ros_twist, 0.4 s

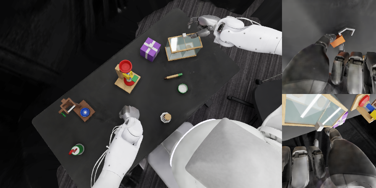R 515 -441 174, 33 37 -87, -74 67 1, 38, tips -48 -73 200, -46 -120 199, -22 -77 98, -3 -78 93, 16 -85 82. L 426 112 33, 22 26 -94, 76 -64 0, 19, tips -46 78 195, -47 105 194, -28 75 100, -8 77 94, 9 86 86. Camera 335 103 996, 14 -13 -98, -69 -72 0

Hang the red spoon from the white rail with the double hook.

right_twist: {linear: {x: 0.000, y: 0.000, z: 0.000}, angular: {x: 0.00, y: 0.00, z: 0.00}}
right_gripper: {position: 0.040}
right_thumb: {thumb_x: 0.000, thumb_y: 0.000, thumb_z: 0.000}
right_index: {index_x: 0.000, index_y: 0.000, index_z: 0.000}
right_middle: {middle_x: 0.000, middle_y: 0.000, middle_z: 0.000}
right_ring: {ring_x: 0.000, ring_y: 0.000, ring_z: 0.000}
right_little: {little_x: 0.000, little_y: 0.000, little_z: 0.000}
left_twist: {linear: {x: 0.001, y: -0.002, z: 0.019}, angular: {x: 0.00, y: 0.00, z: 0.00}}
left_gripper: {position: 0.006}
left_thumb: {thumb_x: 0.000, thumb_y: 0.000, thumb_z: 0.000}
left_index: {index_x: 0.000, index_y: 0.000, index_z: 0.000}
left_middle: {middle_x: 0.000, middle_y: 0.000, middle_z: 0.000}
left_ring: {ring_x: 0.000, ring_y: 0.000, ring_z: 0.000}
left_little: {little_x: 0.000, little_y: 0.000, little_z: 0.000}
